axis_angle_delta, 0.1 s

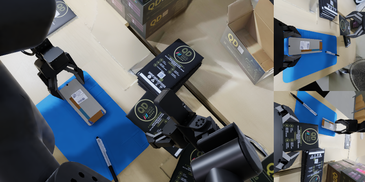R 293 -116 69, -11 61 -78, 98 19 1, 94. L 172 126 30, 3 -63 -77, -100 -4 0, 63. Camera 76 -283 1001, 23 27 -93, 77 -64 0

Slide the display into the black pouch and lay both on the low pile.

right position: 0.0 0.0 0.0; rotation: -0.65 -0.11 -0.75 0.1; gripper: 8.0
left position: -0.1 0.1 0.3; rotation: -0.05 0.89 -0.45 0.1; gripper: 4.8
